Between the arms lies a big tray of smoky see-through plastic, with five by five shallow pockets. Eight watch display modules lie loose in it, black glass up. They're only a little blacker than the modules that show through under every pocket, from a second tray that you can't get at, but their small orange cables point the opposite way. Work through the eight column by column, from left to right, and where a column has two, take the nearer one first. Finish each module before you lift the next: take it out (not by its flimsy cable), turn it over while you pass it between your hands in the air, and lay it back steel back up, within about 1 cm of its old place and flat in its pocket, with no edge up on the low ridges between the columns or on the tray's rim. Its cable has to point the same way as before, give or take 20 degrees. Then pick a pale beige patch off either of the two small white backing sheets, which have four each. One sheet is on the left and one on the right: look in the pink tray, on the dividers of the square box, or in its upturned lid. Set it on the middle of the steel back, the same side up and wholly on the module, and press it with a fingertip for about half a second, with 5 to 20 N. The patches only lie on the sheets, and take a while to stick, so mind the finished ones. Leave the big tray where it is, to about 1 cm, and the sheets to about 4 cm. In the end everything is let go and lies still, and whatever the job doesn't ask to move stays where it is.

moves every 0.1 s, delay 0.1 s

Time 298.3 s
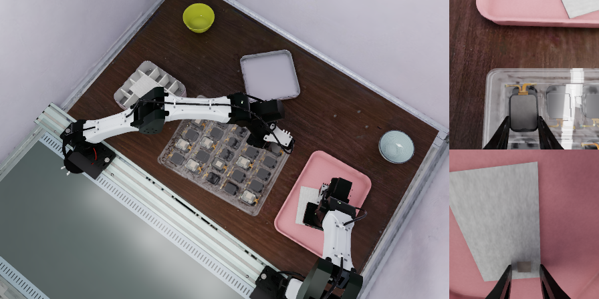C574 R572791276500600501595500470033 L541789336546585474450500413033

R499504500 L500502501
R499504500 L500502501
R499504500 L500502500500500500504
R499503501 L499502500500500500490
R499503501 L500501501500500500493
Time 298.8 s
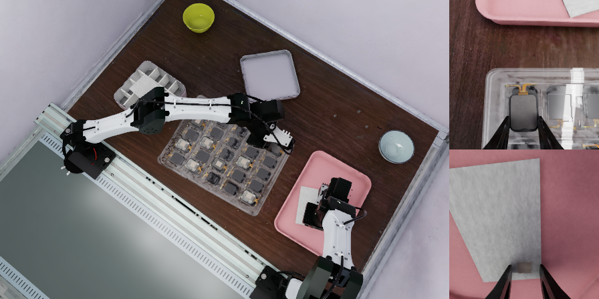C574 R572791276500600500596500470033 L541789336546585474450500413033

R499503501 L500500500500500500493
R499503501 L500499500500500500493
R499503501
R499503501499499500478 L500499500500500500514
R499503501499499500478 L500499500500500500507
